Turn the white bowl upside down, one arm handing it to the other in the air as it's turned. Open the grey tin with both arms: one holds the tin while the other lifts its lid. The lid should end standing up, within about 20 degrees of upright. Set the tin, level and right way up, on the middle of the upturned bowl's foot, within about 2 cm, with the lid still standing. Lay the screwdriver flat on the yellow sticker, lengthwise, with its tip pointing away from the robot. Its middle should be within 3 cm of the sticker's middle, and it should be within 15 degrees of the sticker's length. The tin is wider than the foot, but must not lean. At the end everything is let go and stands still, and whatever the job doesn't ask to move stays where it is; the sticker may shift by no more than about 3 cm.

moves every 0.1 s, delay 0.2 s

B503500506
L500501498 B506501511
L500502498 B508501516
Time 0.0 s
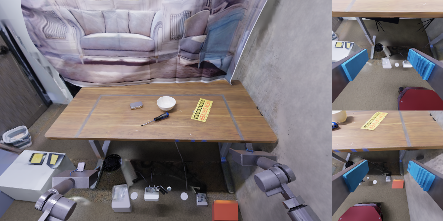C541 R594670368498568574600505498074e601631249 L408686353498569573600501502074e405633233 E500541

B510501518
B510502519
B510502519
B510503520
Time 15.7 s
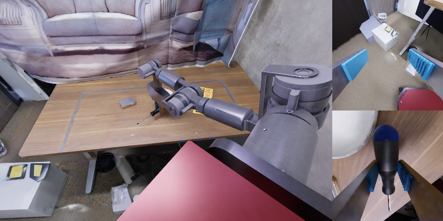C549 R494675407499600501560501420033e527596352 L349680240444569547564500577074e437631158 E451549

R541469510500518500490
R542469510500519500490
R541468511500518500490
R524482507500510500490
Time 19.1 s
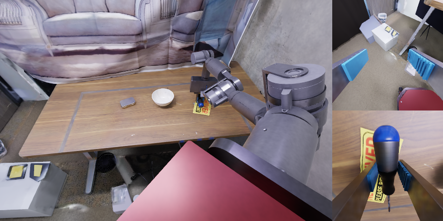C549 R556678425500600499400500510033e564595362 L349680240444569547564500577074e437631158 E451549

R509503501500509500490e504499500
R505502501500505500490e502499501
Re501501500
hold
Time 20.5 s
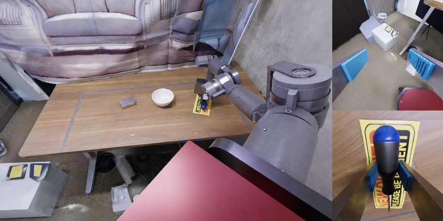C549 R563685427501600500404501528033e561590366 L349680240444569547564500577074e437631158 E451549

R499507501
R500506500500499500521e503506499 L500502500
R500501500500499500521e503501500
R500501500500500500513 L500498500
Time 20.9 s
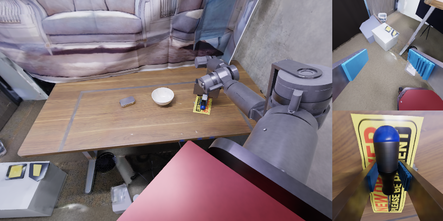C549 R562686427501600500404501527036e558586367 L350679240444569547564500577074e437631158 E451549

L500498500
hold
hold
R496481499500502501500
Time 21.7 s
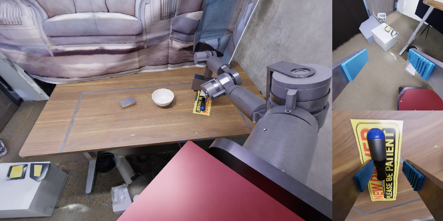C549 R558677429498600502405497532052e562592364 L350679240445569547565500576074e437631158 E451549

R463472496504514505500
R479485498502508502500
R495498499
hold
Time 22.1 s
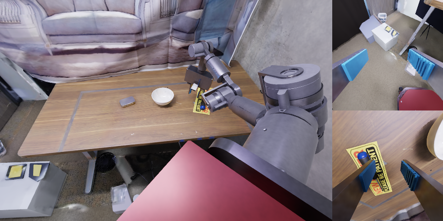C549 R543663426493599509414489550046e563601359 L349679240444569547564500577074e437631158 E451549

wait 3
R499501500e500502499
R494502501501503500500e498504498
R488503501503507500500e496506495
R481504500504509501500e493509493
R476506498504510501500e490510491
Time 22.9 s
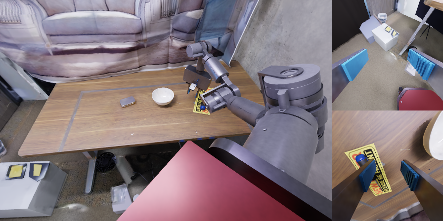C549 R540664426493599510418489556046e561602358 L349678240444569547564500577074e437631158 E451549

R472506497504512502500e489511490
R468506496505513503500e488512489
R466505495505514504500e488512487
R465505492505514505500e489512487
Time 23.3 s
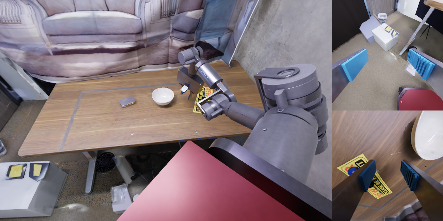C549 R531665425493598517428483568046e558606354 L349678240444569547564500577074e437631158 E451549

R465504490504513506500e490512486
R466503489503512507500e490511487
R469502490503511507500e491510487
R475501491502509505500e493508489
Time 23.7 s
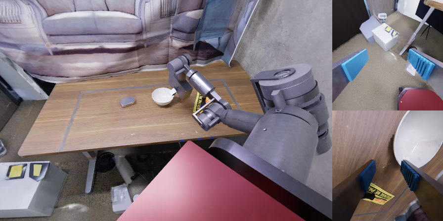C549 R514667422489596527449472581046e553612348 L349678240444569547564500577074e437631158 E451549

R481501492502506504500e495506492
R489501495501503503500e498504494
R496501498e499501498
hold
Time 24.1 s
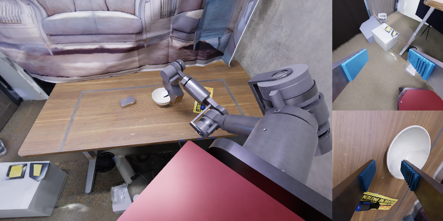C549 R506667419486594531458467585046e550614345 L349678240444569547564500577074e437631158 E451549

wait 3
R499506502
R498512503
R498513503
R499513504
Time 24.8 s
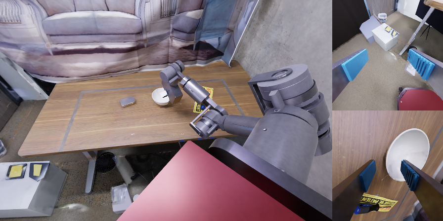C549 R505668419485594531459466585046e550614344 L349678240444569547564500577074e437631158 E451549

R499513504500501500500
R499508502
R498508502
R498512503
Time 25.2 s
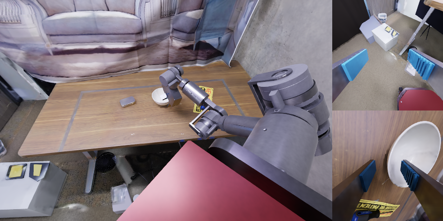C549 R505674420486594531460466585046e550615344 L349678240444569547564500577074e437631158 E451549

R498513504
R498507503
R499501501500500500460
R500500500500500500460
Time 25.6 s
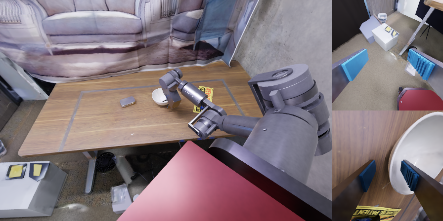C549 R504679421486594530461467586046e549614344 L349678240444569547564500577074e437631158 E451549

R500501500500500500478
R500501500500500500493
R500500500500500500495
R500500500500500500495
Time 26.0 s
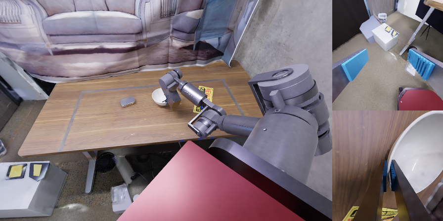C549 R504679422486594530461466586005e549614344 L349678240444569547564500577074e436631158 E451549

R500500500500500500495
R500493500 L508492506503503493500
R500486500 L516483511507506486500
R500484500 L518479512508507485500
R500484500 L518480512507507485500
R499483499 L518479512507507485500
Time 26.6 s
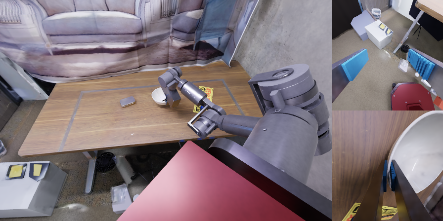C549 R504676420486595529460468586005e548614344 L354674243457572554568486572074e430629155 E451549

R498483498 L518479512508507485500
R495484493498499504495 L518479512508507484495
R493484488495498507495 L517478512508507484495
R491483484493497508495 L517478512508507485500
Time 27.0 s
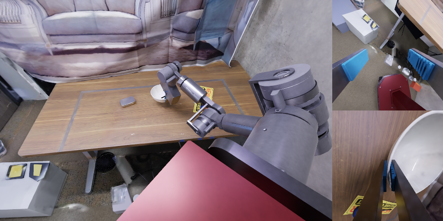C549 R503669419485595529460468586005e548613345 L363665249481572566569461562073e417625150 E451549

R489483481493497509495 L518478512507507485500
R489483481493498510495 L518478512507507485500
R489484481493498509495 L518478512508507484500
R489484481494497509495 L518478512508507484495
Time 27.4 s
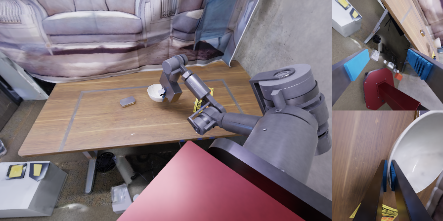C549 R499661412472594519461471587005e549613346 L371655254505566575563439549070e408621150 E451549

R489483481493497509495 L517477512508507485495
R489483481493497509495 L517477512508507485500
R488483481493497509495 L518477512508507484500
R488483481493498509495 L518477512508507484500
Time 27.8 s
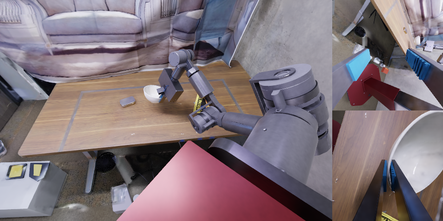C549 R494654403459591507461476589005e549613346 L378646259528553580551421534066e402617154 E451549

R489483481493498510495 L518477512508507485500
R489484481493497510495 L518477512508506485500
R489483481493497509495 L518477512507507484500
R489482481493497509495 L517477512508507484495
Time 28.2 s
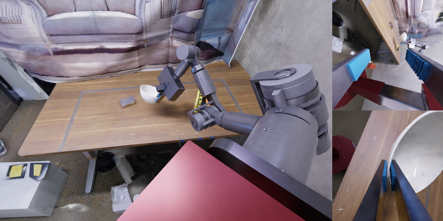C549 R490647396447584496462480590005e549613346 L386636264547534581533408520066e398615160 E451549

R489483481494497509495 L517476512508507485495
R489483481494498509495 L518477512508507485500
R488483481493498509495 L518477512508507484500
R493491489496498505495 L510487507504504491500
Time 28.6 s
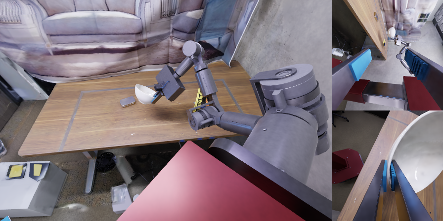C549 R485639387436576486461484590005e547614345 L394627269561512578511401506062e397614169 E451549

R499498498 L502496502
hold
hold
hold
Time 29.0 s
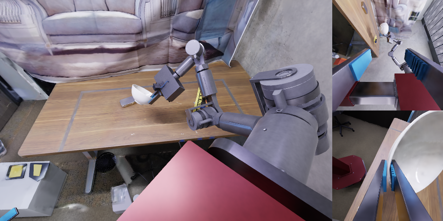C549 R483636383432571481460486591005e546614345 L398622272566500576500400501062e397613175 E451549

R497500498e500501498
R488502494501498502495e500504495
R477505487502497504495e501507491
R467507478502496505495e501510486
R459508468501494507495e501511483
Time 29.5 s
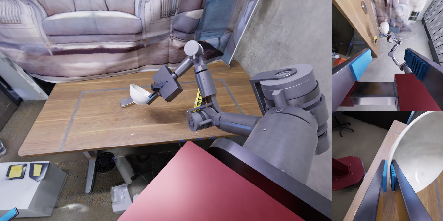C549 R479636382430569481459483590005e546615343 L398622272566500576500400501062e397613175 E451549

R452508457500493509495e502513480
R448507445498493510495e502514476
R446505434496493512495e502514473
R448501424493493513495e503514471
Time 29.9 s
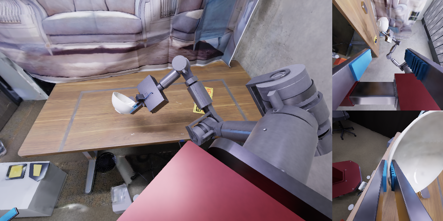C549 R460639367424560475454477586005e546620336 L398622272566500576500400501062e397613175 E451549

R452496416490493513495e504513470
R458491411488494514495e505511469
R465486409486495513495e505510468
R472482413484496511495e504508469
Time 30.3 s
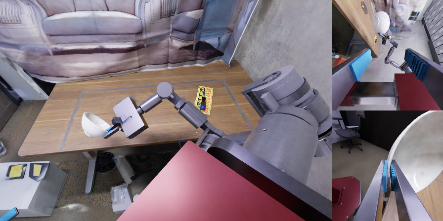C549 R437638333417541461450477583005e548625323 L398622272566500576500400501062e397613175 E451549

R479480419484497510495e504506470
R485478429484498509495e505505472
R490479440485499507495e504504476
R494482453488500504495e504502480
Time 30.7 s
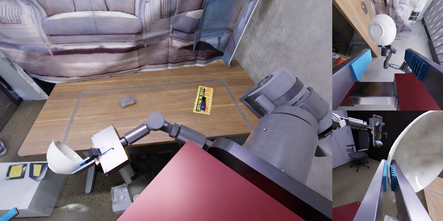C549 R425629292415513449448490585005e550629309 L398622272566500576500400501062e397613175 E451549

R497486467491500503495e503501486
R499492482494500502495e502501492
R500497494e501500497
hold
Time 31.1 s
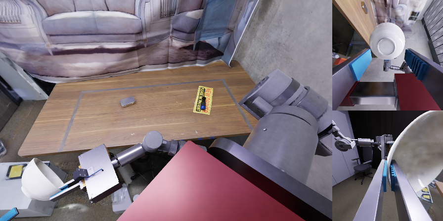C549 R424623278415502448448499585005e551629303 L398622272566500576500400501062e397613175 E451549

hold
hold
hold
E916515
E916515
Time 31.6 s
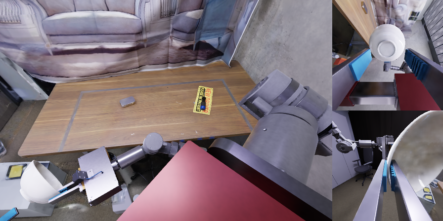C549 R424623277415501448448501585005e551629302 L398622272566500576500400501062e397613175 E461549

E870506
E799501
E728500
E656500
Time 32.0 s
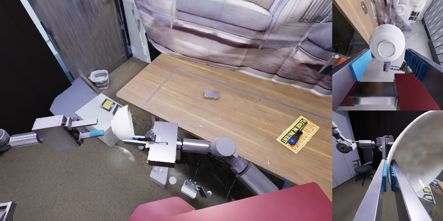C551 R479622319403501523523501597005e587628247 L457621334600500508500400500062e388612266 E494552

E584500
E521500
hold
hold
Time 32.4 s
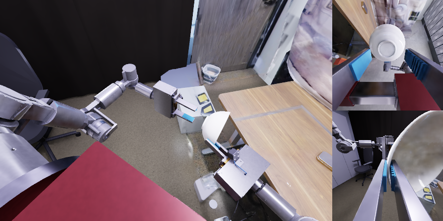C552 R538622315438501578578501562005e579628191 L530621340583500444501400500062e434612329 E534552

B500498494
B499496489
B499494484
B498493483
B498493481
B497493480
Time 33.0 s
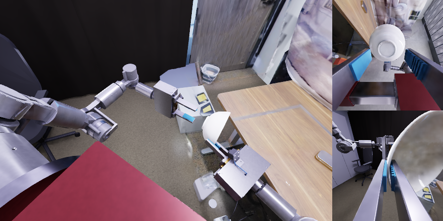C552 R538622315438501578578501562005e579628191 L530621340583500444501400500062e434612330 E534552

B497493480
B497492480
B497492480
B497492481
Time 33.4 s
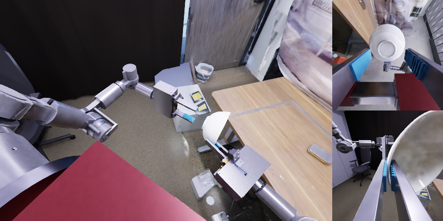C552 R538622315438501578578501562005e579628191 L530621340583500444501400500062e434612330 E534552

B497492481
B497492481
B498492480
B498493480
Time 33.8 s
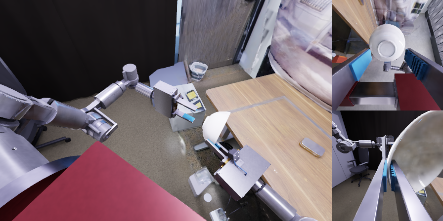C552 R538622315438501578578501562005e579628192 L530621340583500444501400500062e434612330 E534552

B498493480
B497493480
B497492481
B497492481
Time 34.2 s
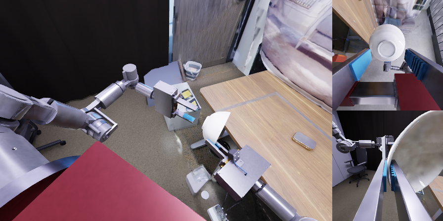C552 R538622315438501578578501562005e579628191 L530621340583500444501400500062e434612329 E534552

B497492481
B498492480
B498492480
B498493480
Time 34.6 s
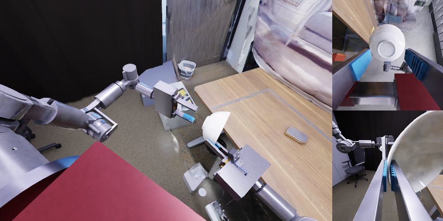C552 R538622315438501578578501562005e579628191 L530621340583500444501400500062e434612330 E534552

B497493480
B497493481
B497492481
B497492481
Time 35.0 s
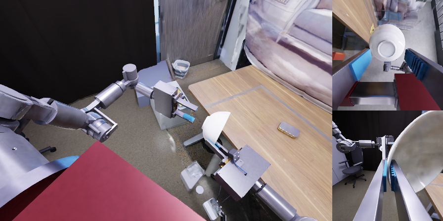C552 R538622315438501578578501562005e579628192 L530621340583500444501400500062e434612329 E534552

B498492480
B498492480
B498492480
B497493480
